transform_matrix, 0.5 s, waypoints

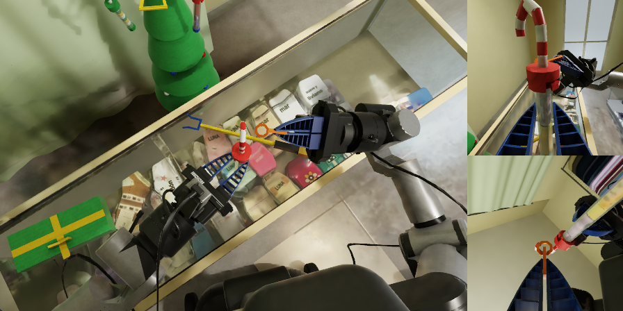R 359 -109 312, 11 91 39, -81 31 -49, 4. L 337 -20 265, 50 -87 -1, -87 -50 -1, 22. Camera 186 31 910, 25 -6 -97, -25 -97 0
right matrix: 0.570 -0.815 0.110 0.359 0.267 0.310 0.912 -0.109 -0.777 -0.490 0.395 0.312; gripper: 0.004
left matrix: 0.001 -0.867 0.499 0.337 -0.013 -0.499 -0.866 -0.020 1.000 -0.006 -0.012 0.265; gripper: 0.022

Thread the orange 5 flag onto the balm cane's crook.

right matrix: 0.328 -0.942 0.073 0.375 0.453 0.225 0.863 -0.078 -0.829 -0.250 0.501 0.336; gripper: 0.000
left matrix: 0.000 -0.867 0.499 0.337 -0.012 -0.499 -0.866 -0.020 1.000 -0.006 -0.010 0.265; gripper: 0.000
